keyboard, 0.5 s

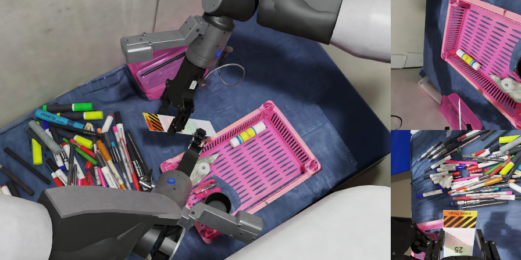R -53 712 290, -40 76 -50, -34 39 86, 51. L 5 719 247, 25 62 74, -40 76 -51, 27. Camera 900, 0 94 35, 100 0 0

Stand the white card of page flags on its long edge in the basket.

R> s1 x14 L> d7 f16 w18 x1
